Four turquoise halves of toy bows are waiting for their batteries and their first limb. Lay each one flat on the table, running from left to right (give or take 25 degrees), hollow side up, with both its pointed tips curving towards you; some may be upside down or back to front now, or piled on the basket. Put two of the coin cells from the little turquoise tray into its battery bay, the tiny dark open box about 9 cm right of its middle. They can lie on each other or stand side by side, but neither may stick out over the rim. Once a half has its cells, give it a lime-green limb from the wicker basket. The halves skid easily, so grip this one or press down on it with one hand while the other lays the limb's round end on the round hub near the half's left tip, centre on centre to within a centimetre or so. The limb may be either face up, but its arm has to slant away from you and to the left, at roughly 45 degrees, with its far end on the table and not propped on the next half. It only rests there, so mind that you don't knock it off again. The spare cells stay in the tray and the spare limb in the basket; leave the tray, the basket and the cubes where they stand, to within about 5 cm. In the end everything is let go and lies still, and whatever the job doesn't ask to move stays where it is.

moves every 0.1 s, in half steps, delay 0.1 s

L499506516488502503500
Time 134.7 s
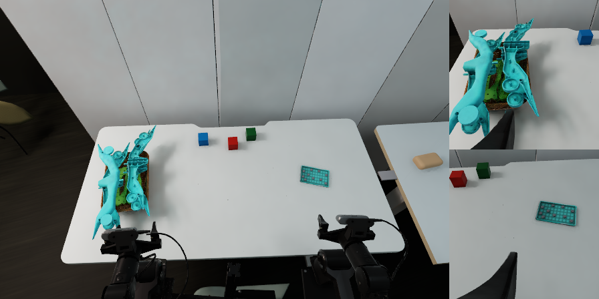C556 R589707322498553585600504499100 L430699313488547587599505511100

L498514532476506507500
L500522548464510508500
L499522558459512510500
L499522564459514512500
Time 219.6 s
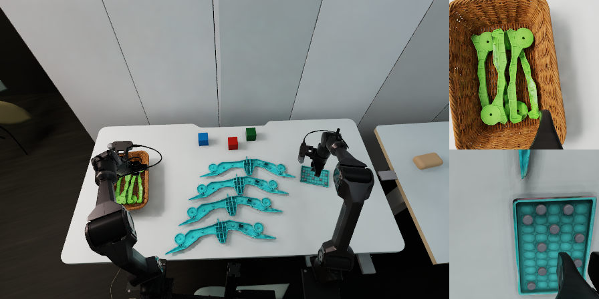C556 R600759398499600502529498596020 L406720375499593536600500504045

R488524491496492500500 L472484499500488502500
R488526491494490500500 L476484501500490502500
R490526492494490500500 L476486501500492502500
R490528492494490500500 L474486499500492502500
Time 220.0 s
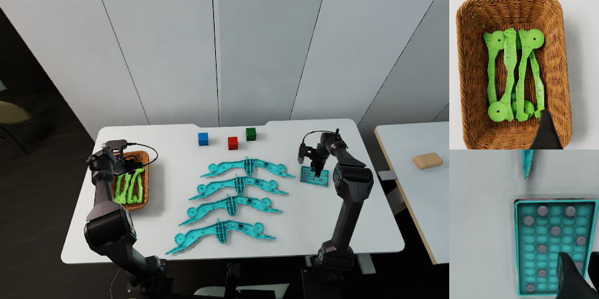C556 R600760398499600502526498596020 L402719375497593536600500509045

R488526491496490500500 L474486499500490502500
R488524493496490500500 L476484499500490502500
R488524493496490500500 L478486499500492502500
R490522492496492500500 L482488499500494502500
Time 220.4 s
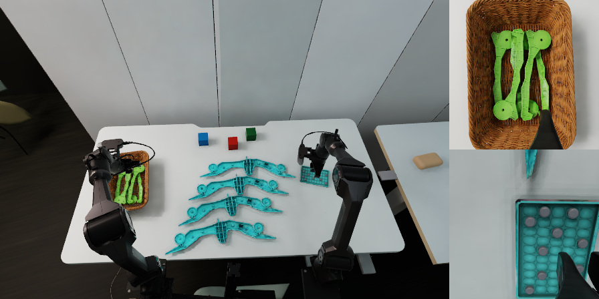C556 R599761398499600502523499597020 L399718375495593536599500513045

R490522492496492500500 L488490499
R490520492496494500500 L492492500
R490520490496494500500 L492492500
R492518490496496500500 L492492500
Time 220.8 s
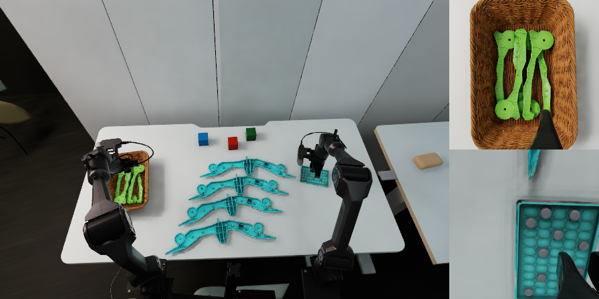C556 R599762398499600501521499598020 L399717375495593536599500514045

R496512494 L492492500
R498506498 L492494500
L496496500
hold
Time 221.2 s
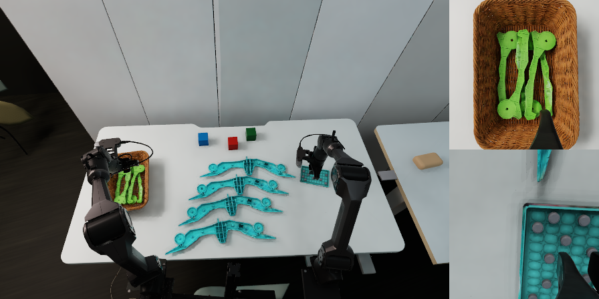C556 R598764397499600500520500598020 L398717375494593536599501515045

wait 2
R498504498
R496510496
R494514496
R494516498
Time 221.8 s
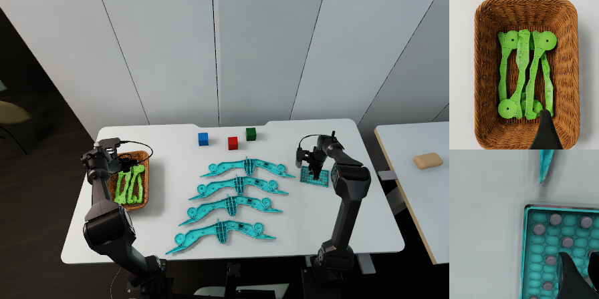C556 R598765396499600500520500598020 L398716375494593536599501515045

R494516498
R494516498
R496512498
R498512500
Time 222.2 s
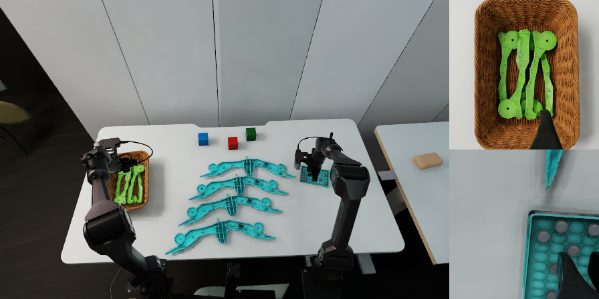C556 R597767396499600500519500598020 L398716375494593536599501515045

R500510500
R500512500
R500512500
R500512500
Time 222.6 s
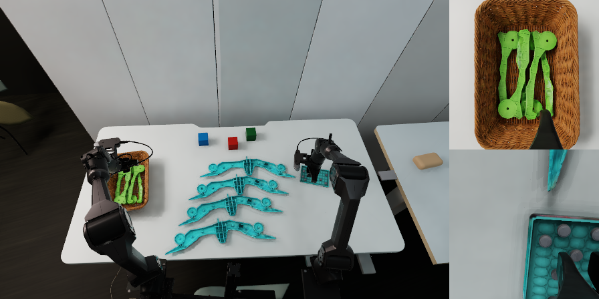C556 R596769396499600500518500598020 L398716375494593536599501515045

R500512500
R500512500
R500512500
R500512500
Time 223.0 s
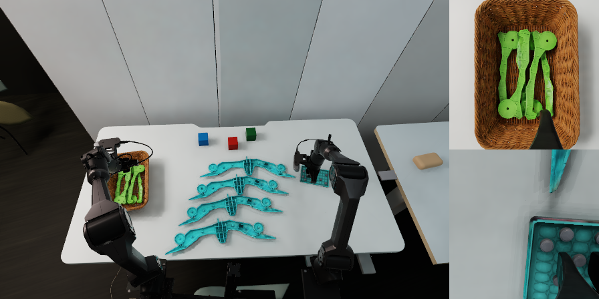C556 R596771396499600500518500598020 L398716375494593536599501515045

R500512502
R500512502
R502512500
R502510502
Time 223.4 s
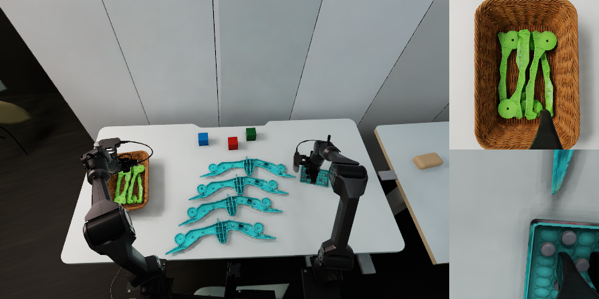C556 R596773396499600500518500598020 L398716375494593536599501515045

R500500500500500500500
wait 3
R504494502500504500500
R510488504
R510490504
R508490506
R506492508
R506494506
R506496506
R506498506
R506498506
R506498506
R506498506
R506498506
R506498506
R504498504
R504498502
hold
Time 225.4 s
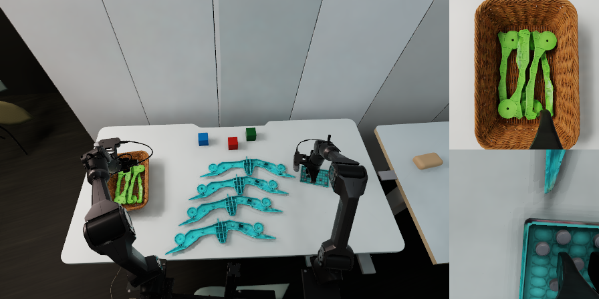C556 R597773397499600501519499598020 L398716375494593536599501515045

hold
R500492498
R500486498
R498488498
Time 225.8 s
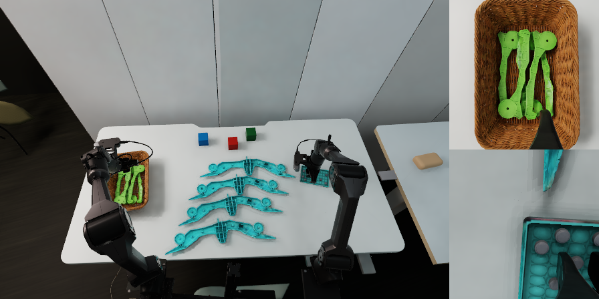C556 R597773397499600500519500598020 L398716375494593536599501515045

R500488500
R500490502
R500492504
R500494504
R500496504
R500496504
R500496504
R500496502
R500496502
R500496502
R500496502
R500496502
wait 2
R500498500500502500480
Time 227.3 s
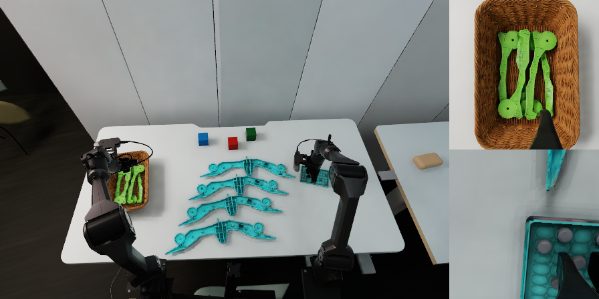C556 R597772396499600500519500598020 L398716375494593536599501515045

R500498500500502500480
R500498500500502500492
R500498502500500500492
R500498502500500500492
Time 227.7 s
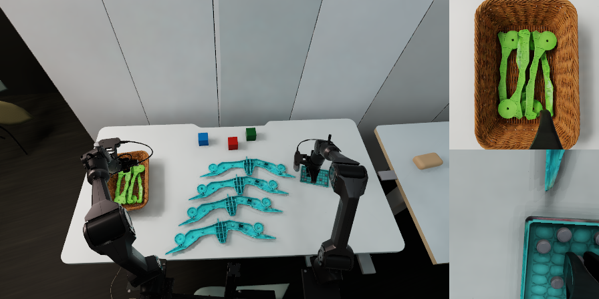C556 R597772397499600500520500598009 L398716375494593536599501515045

R500500502
R498480500
R498458500
R470452493
R443456487
R435472485
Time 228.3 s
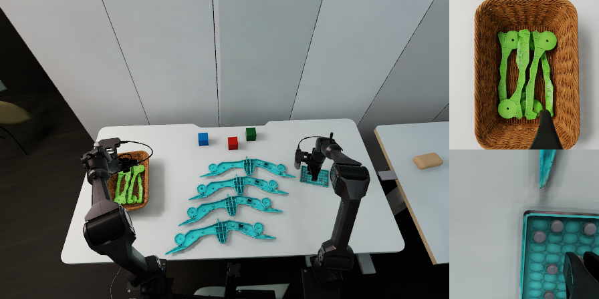C556 R596766397500600502521498598009 L398716375494593536599501515045

R423488474
R417500468494498500492
R412504466494498500492
R433504475
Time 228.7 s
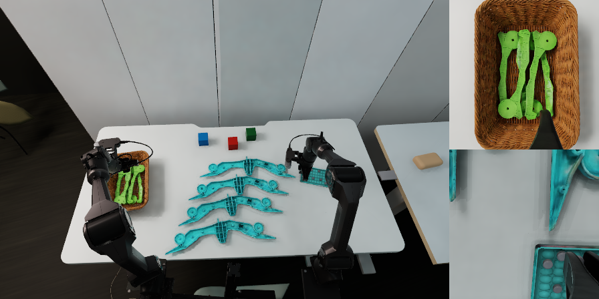C556 R584763395500600502520498598009 L398716375494593536599501515045

R435504475
R429502471
R420502466
R435504473
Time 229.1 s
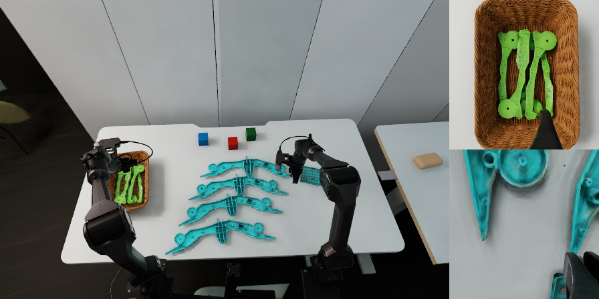C556 R575763392500600500520500598009 L398716375494593536599501515045

R437502471
R434502465498498502492
R424502458
R440504467
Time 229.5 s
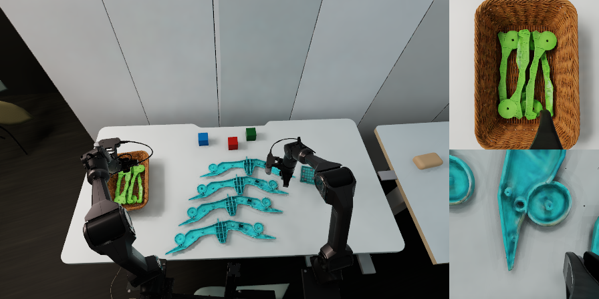C556 R563762387500600500520500598009 L398716375494593536599501515045

R440504463
R436502457
R426502448
R442502459
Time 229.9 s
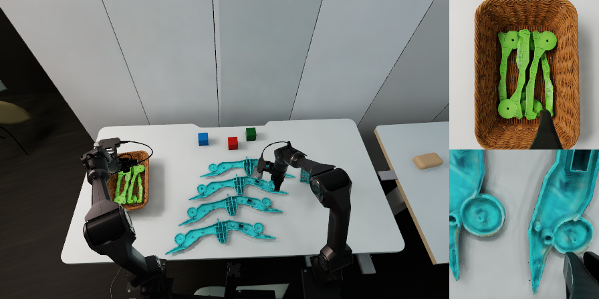C556 R553762381500600499520501598009 L398716375494593536599501515045

R446502455
R444502449
R435502441
R448502453
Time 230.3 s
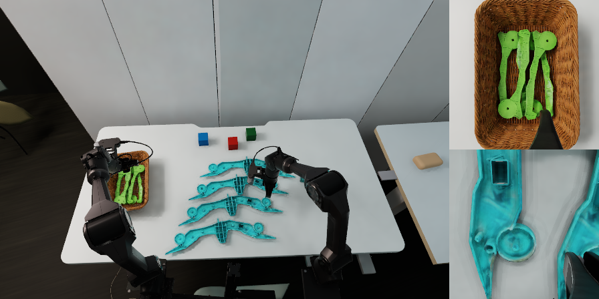C556 R543762375500600499520501598009 L398716375494593536599501515045

R452502450
R451502444
R443502433
R456504448
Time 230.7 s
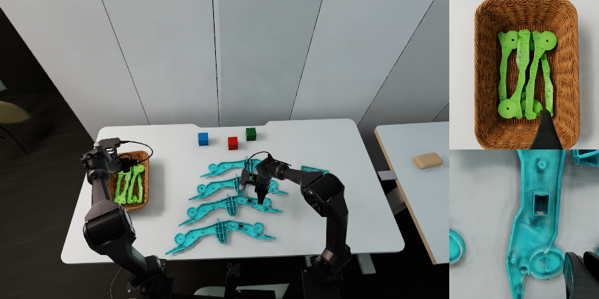C556 R535761367500600500520500598009 L398716375494593536599501515045

R461502444
R461502438500498500492
R454502426
R463502442
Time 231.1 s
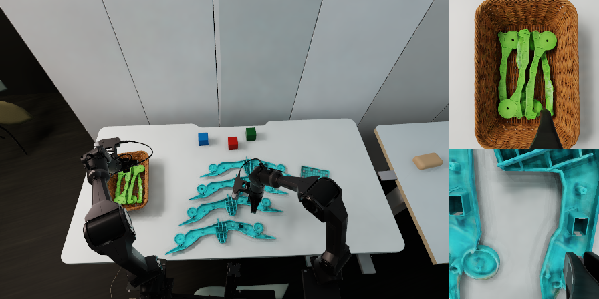C556 R529761359500600500520500598009 L398716375494593536599501515045

R467504440
R467502436
R467502430
R475502443
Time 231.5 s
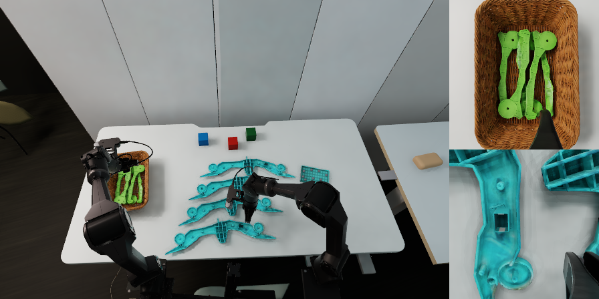C556 R522760348500600500519500598009 L398716375494593536599501515045

R478508455500498500492
R482512461
R484512465
R488514467
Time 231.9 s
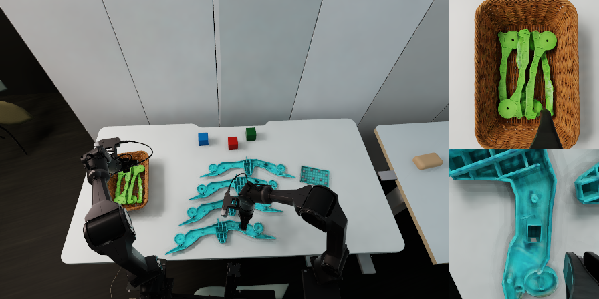C556 R518760342500600500519500598009 L398716375494593536599501515045

R493512476
R495518482
R497522486
R497526486
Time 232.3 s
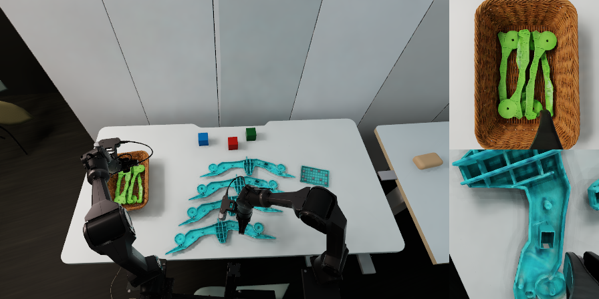C556 R516761339499600501519499598009 L398716375494593536599501515045

R499530486
R499532486
R501528488
R503522488
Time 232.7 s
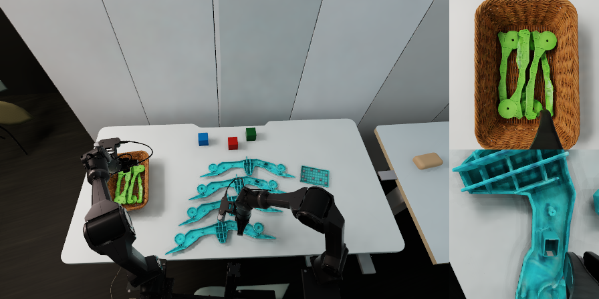C556 R514763339498600501519499598009 L398716375494593536599501515045

R505518488
R505516488
R507516488
R506516490
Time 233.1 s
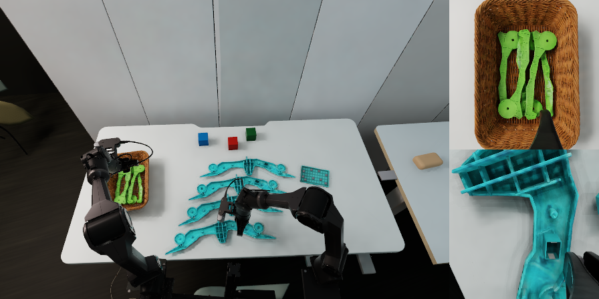C556 R514764338498600501519499598009 L398716375494593536599501515045

R504512492
R502508496
hold
hold
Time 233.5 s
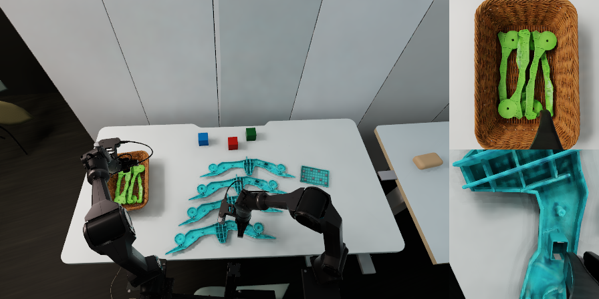C556 R515765337500600500518500598009 L398716375494593536599501515045

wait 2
R500502494
R499504488
R499502488
R497502488
R497502488
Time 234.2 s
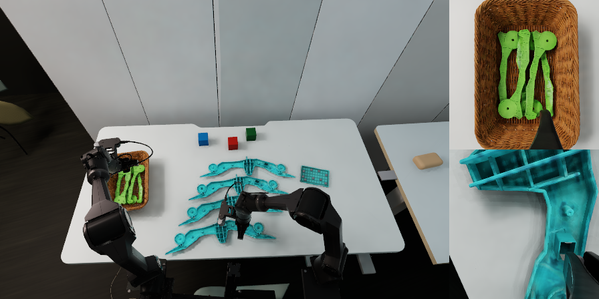C556 R515766336500600500518500598009 L398716375494593536599501515045

R496502492
R498500496
hold
hold
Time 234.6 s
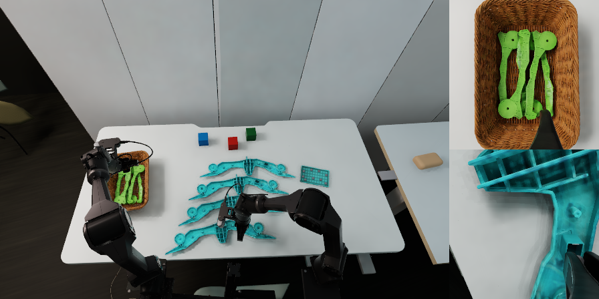C556 R514766334500600500518500598009 L398716375494593536599501515045

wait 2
R498500498
R498502498
R500506500
R500508500
R500510502
R500510502
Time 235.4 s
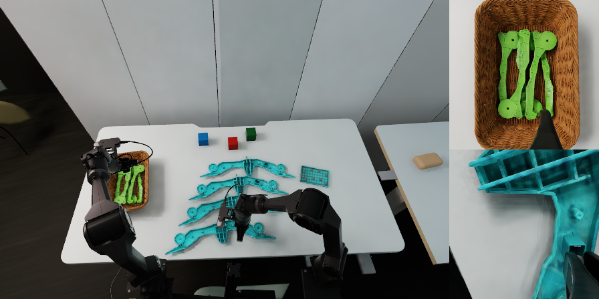C556 R514767334500600501518500598009 L398716375494593536599501515045

R498510502
R500506502
R500504502
hold
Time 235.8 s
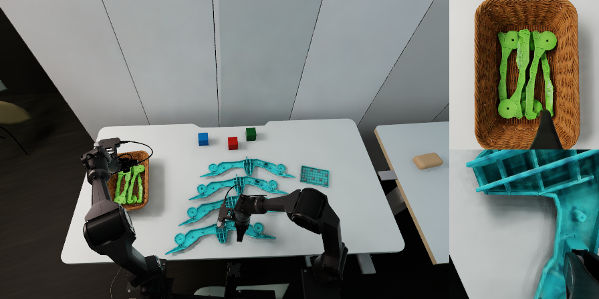C556 R514768334500600500518500598009 L398716375494593536599501515045

hold
R500502502500500500514 L496506506500500500480
R500502502498500500514 L491512514498500500480
R502482502498500500510 L487518519496502502489
R502464504 L485522523494502502500
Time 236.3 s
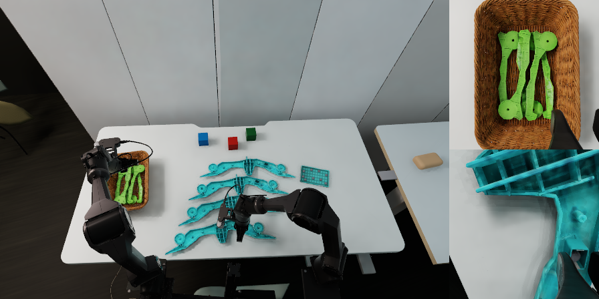C556 R514768334500600501518500598021 L397717376494593535599501515027

R515460529 L481526527492502504500
R523460557 L478528531492502504500
R525468565 L485526525492502502500
R531476570 L489528523492502502500
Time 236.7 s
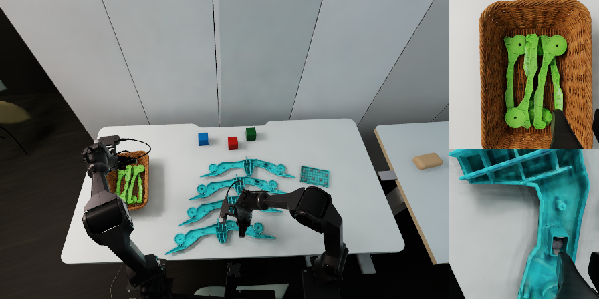C556 R517765339501600500518500598021 L393721380492594532599503515026

R533482572 L491528524492502502500
R536484578 L489530525492502502500
R542486578 L489532525490500502500
R546490574 L489534527490500502500
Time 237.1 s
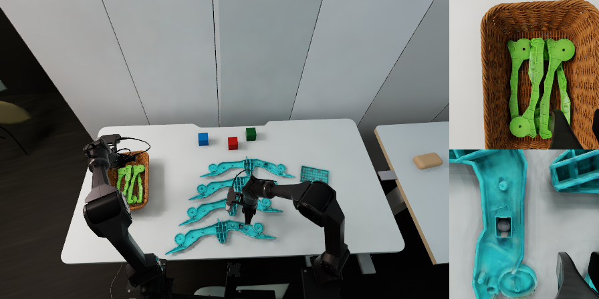C556 R523764350500600500518500598021 L390726384492595529599504514026

R551494571 L489536525490502502500
R555496569 L489538525490502502500
R557496567 L489538523490502504500
R559496565 L491538524490502504500
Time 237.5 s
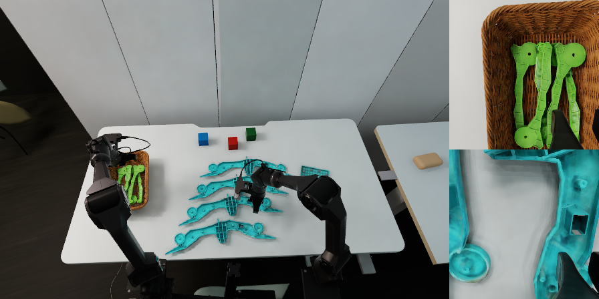C556 R532764362500600500518500598021 L387732389491597524599506513026

R563496561 L491538522490502504500
R565496557 L491538522492502502500
R567494555 L491538520492502502500
R570494553 L493536518492500502500
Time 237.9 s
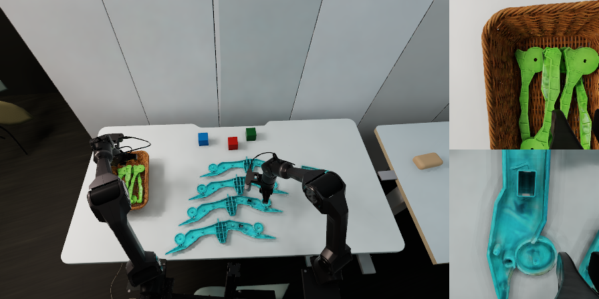C556 R543765372500600500518500598021 L385738393489597520599508512026

R572494550 L497534516492500502500
R574496548 L497534514492500502500
R576496544500500500500 L499532512494502502500
R576496540 L500532508
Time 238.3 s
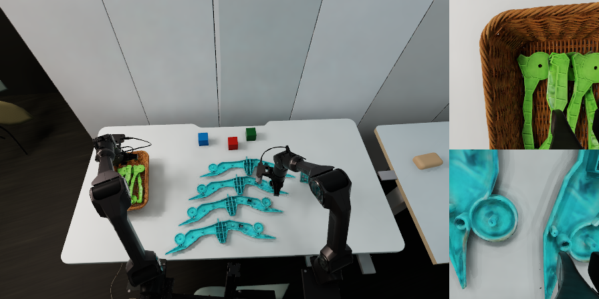C556 R555766380500600500518500598021 L383744395489598517599510511026

R578494538 L500530508496502502500
R580494536 L502528510
R585494532 L502528510
R583494528 L502526510
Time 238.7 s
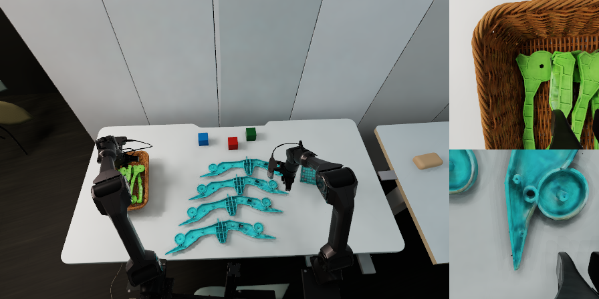C556 R568766386500600500519500598021 L383749396489598514599510510026

R585494524 L502528508500500502500
R585494520 L504532504
R583494518 L506532502
R555494513 L506524502
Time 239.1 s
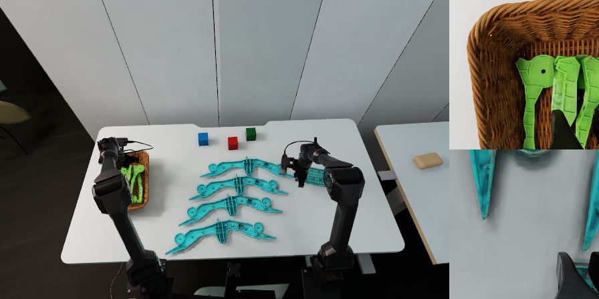C556 R583766389500600500518500598021 L382752396488598514599511510026

R548494510 L506520500
R544494508500500500500 L506518500
R542492508 L506518500
R540492506 L506518500
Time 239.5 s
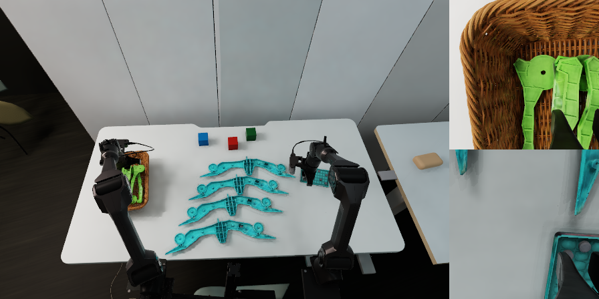C556 R591767391500600500518500598021 L383755396488598514599511510026

R534492506 L508516500
R526492505 L508512500
R520492505 L506512500
R518492505 L506514500
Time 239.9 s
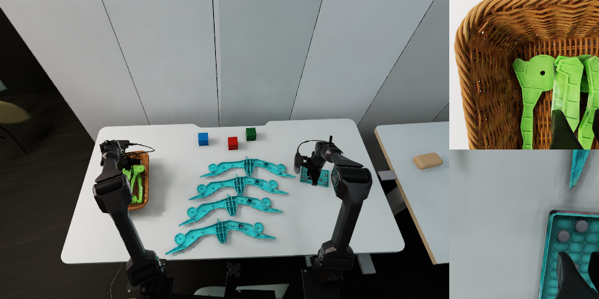C556 R596767391501600500519499598021 L383756396488598514599511510026

R520492503 L506516500
R520492503 L506518500
R520492503 L506516500
R516492505 L506514500
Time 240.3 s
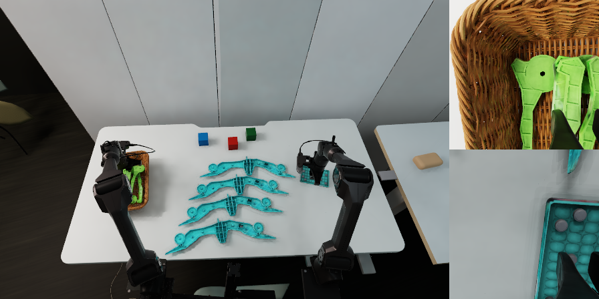C556 R599767392501600500518500598021 L383758396488598514599511510026

R510492504 L506510500
R504492502 L506508500
R502492502 L506508500
R502492502 L506506500
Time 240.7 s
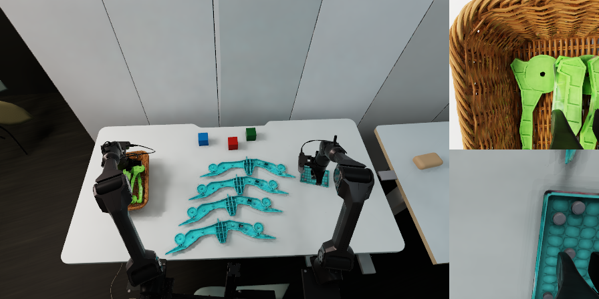C556 R600767392501600500518499598021 L383758396488598514599511510026

R500492502 L506506500
R500494500 L504504500
hold
hold
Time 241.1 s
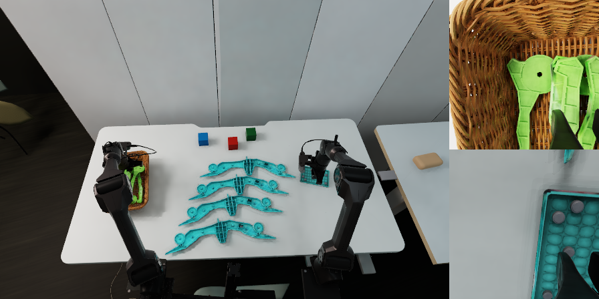C556 R601766392500600500518500598021 L384759396488598514599511510026

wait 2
R502508502 L500510502
R504514502 L498520504
R504520502 L498524506
R504524502 L498522506
R502526500 L498516506
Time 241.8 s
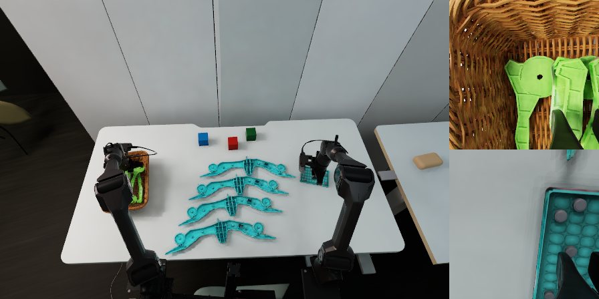C556 R601767392500600499518501598021 L384762396488598513599511510026

R502524500 L498510506
R502524500 L498510506
R500524498 L498512508
R500522496 L498510506
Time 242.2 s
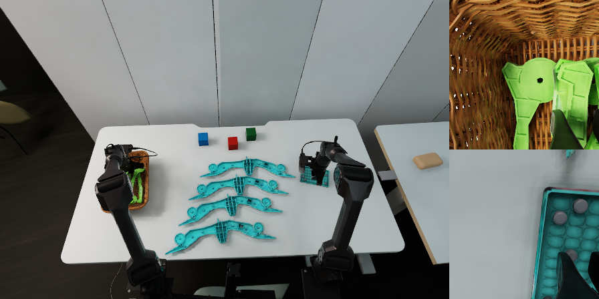C556 R601769392500600500518500598021 L383765397488598513599511510026

R500518496 L498504506
R500514496 L498498506
R500514494 L498494506
R498512494 L498494506
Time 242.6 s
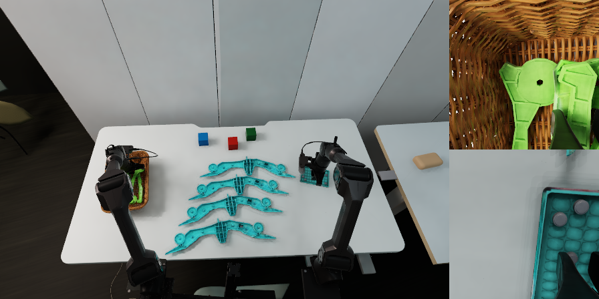C556 R602770393500600500518500598021 L383767397488598513599511510026

R498512494 L498494506
R498510494 L498494506
R498508496 L498496504
R500504498
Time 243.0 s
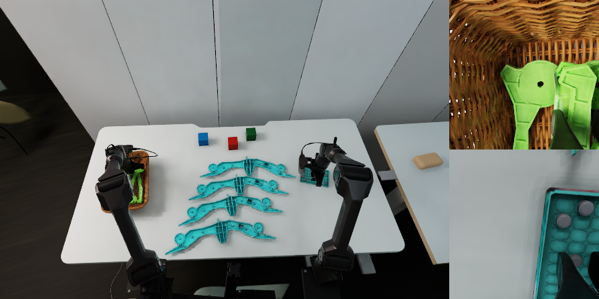C556 R602772392500600500518500598021 L383766397488598513599511510026

hold
hold
hold
R500500500502500500479 L500500500500502500474
R500500500502500500479 L500498500500502500474
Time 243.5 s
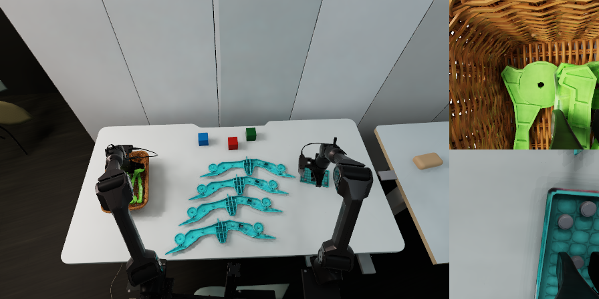C556 R602772392500600499518501598015 L383766397488598513599511510021

R500498500502500500492 L500500500500502500486
R500498500500500500492 L500500500500502500486
R500498500500500500492 L500500500500500500486
hold
R498476500 L500478498
R498456500 L500458494
R470450497 L502434490
